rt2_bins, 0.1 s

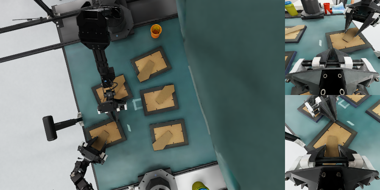R -232 -141 27, 49 51 -71, 71 -70 -1, 47. L -128 -53 25, -9 -90 -42, -99 11 -1, 6. Camera 36 2 940, 1 4 -100, 97 -26 0

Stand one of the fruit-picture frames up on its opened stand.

0 129 129 132 118 139 128 250 128 128 128 128 128 128 231
